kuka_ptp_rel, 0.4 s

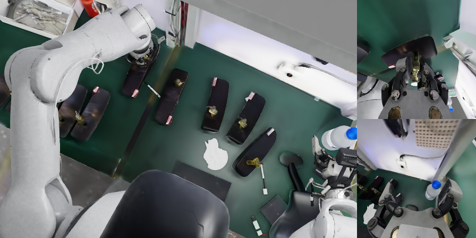R joints -86 -76 121 -128 -50 -26 60, 458 -347 270, 94 24 -25, 25 -97 -1, 120. L joints 150 70 -114 -71 -126 45 -13, 502 266 95, 2 -2 -100, 89 -46 3, 15. Camera 187 2 1227, 15 7 -99, 41 -91 0

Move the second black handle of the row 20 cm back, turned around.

L: PTP_REL {A1 -0.40, A2 0.44, A3 0.85, A4 -0.19, A5 -0.43, A6 -0.40, A7 -0.35}
L: GRIP(0.0)
